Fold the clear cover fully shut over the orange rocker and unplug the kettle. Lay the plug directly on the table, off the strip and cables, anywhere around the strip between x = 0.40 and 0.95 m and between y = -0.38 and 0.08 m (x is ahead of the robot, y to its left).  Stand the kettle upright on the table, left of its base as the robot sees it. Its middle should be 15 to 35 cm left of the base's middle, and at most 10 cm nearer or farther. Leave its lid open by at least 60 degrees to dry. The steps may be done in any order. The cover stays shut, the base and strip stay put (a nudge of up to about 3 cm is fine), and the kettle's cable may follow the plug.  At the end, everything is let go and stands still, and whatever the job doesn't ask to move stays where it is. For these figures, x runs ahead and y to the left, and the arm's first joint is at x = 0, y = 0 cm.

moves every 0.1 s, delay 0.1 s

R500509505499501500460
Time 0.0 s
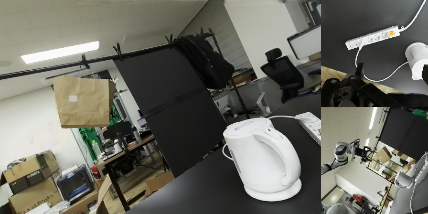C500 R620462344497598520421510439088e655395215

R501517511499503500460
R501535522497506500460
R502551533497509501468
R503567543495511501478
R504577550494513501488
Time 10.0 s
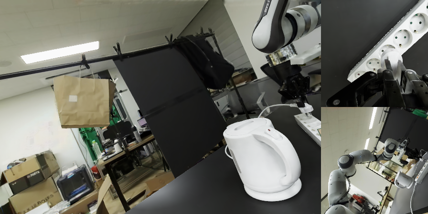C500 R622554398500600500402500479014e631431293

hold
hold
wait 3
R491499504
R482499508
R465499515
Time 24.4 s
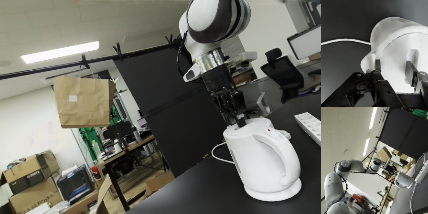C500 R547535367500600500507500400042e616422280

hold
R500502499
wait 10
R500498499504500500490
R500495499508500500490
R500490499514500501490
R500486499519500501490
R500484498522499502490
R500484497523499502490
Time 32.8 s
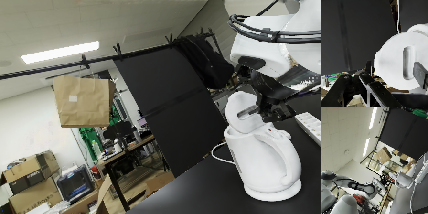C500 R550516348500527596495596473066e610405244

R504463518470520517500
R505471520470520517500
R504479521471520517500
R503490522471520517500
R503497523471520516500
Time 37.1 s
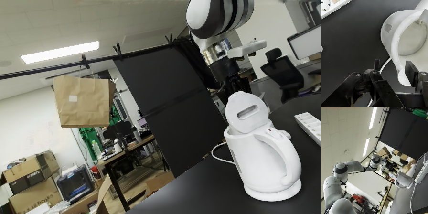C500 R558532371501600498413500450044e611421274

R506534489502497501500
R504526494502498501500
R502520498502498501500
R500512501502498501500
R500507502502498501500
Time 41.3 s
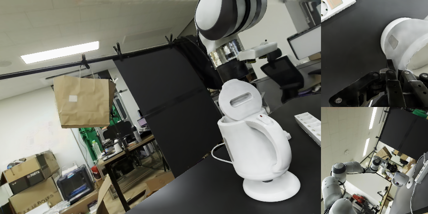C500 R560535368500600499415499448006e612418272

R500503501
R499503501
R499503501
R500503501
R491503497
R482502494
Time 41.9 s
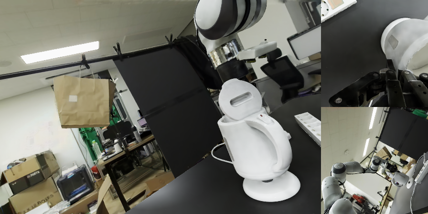C500 R560535368500600499415500448006e611418272

R464502487
R449501481
R435501477
R427500476
R424501477
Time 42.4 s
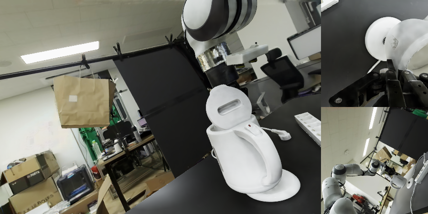C500 R547535360501600500415500448006e607419270

R425501479
R431503482
R436505485
R447511490
R455517494
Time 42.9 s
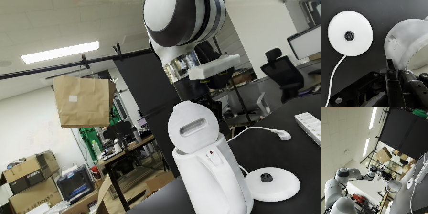C500 R522534349501600500415501448006e598425267

R467526499
R476531502
R484533504
R488532506
R489525507
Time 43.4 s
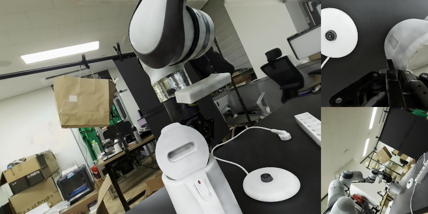C500 R513543345502600499415502448006e593432268

R489518507
R489510507501500503494
R490505506501500503494
R490503505500500503494
R491503505500500503494
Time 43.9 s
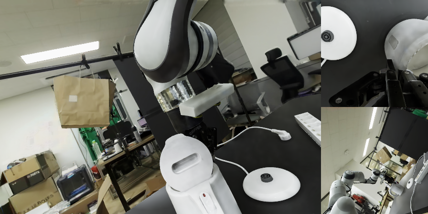C500 R513548346503600500415502448006e591435269

R491503505500500503494
R491504504500500503494
R492504504
R495503504
R498502503
R499502502
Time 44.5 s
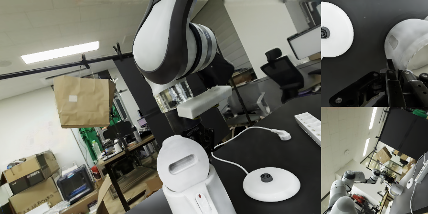C500 R511548347501600500415501448006e591436270

R500502500
R500502499
R500502498
R500502498
R500502498500500500540
R500502498500500500540
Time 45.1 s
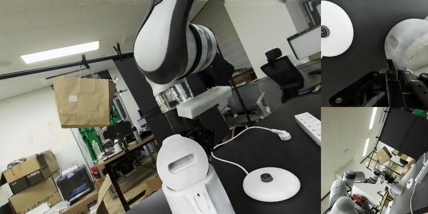C500 R511548347500600500414500448007e591436271

R500502498500500500540
R503503499500500499540
R503503499500500499540
R503502499500500499540
R503502499500500499540
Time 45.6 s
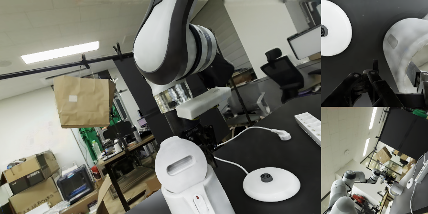C500 R510548347500600500415500448053e591437271

R503500499500500499531
R502500500500500499521
R502499500500500500512
R502499500
R502499500
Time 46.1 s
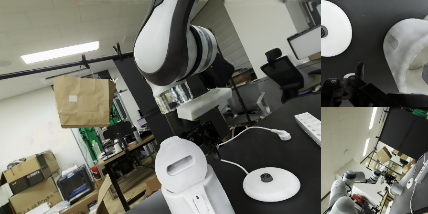C500 R510549347500600500415500448089e591437271

R502499499
R501499499
R501499498
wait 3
R501489500
R503480501
R505465502
R508453501
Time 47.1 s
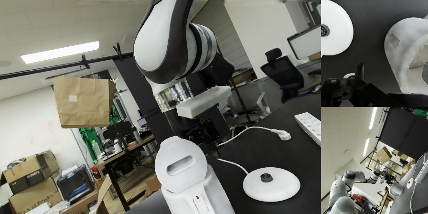C500 R510547348499600501414500448089e592435270

R512443500
R514438500
R515441500
R516446500
R514458500
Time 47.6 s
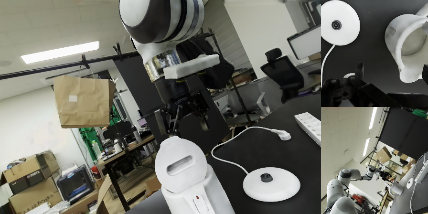C500 R512526350498600501414499449089e596428268

R513467501
R510479501
R508486501
R506493501
R505496501
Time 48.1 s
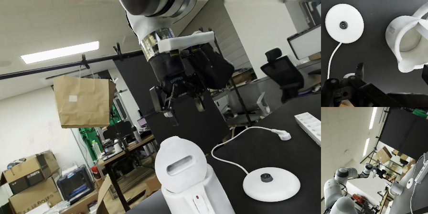C500 R515516350498600501414499449089e599423266

R505498502
R505498502
R504498502
R502497503
R500498502
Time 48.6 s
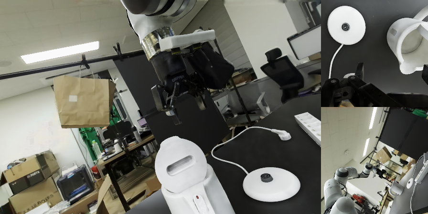C500 R516515350499600500414499448089e600423266

R498499501
R498500500
R498501500
R499502500
R499502501
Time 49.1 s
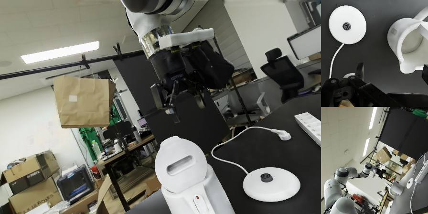C500 R516514350500600500415500448089e600423266

hold
hold
hold
hold
hold
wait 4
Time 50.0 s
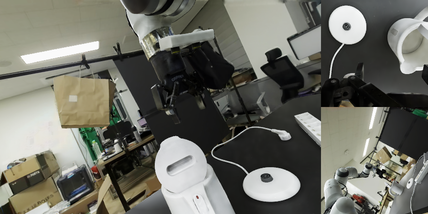C500 R516515350500600500415500448089e600423267

hold
hold
hold
hold
hold
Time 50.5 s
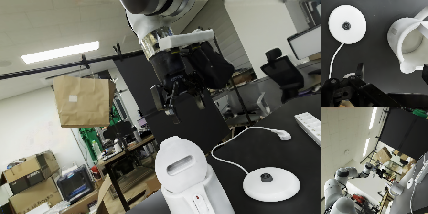C500 R516515350500600500415500448089e600423267

hold
hold
hold
hold
hold
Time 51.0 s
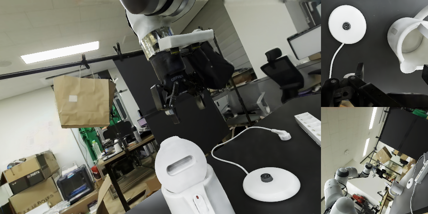C500 R516515350500600500415500448089e600423267

hold
hold
hold
hold
hold
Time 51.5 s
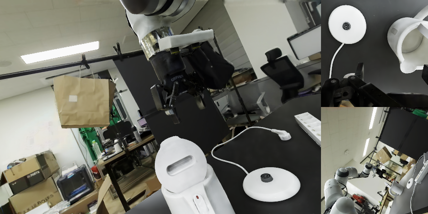C500 R516515350500600500415500448089e600423267

done
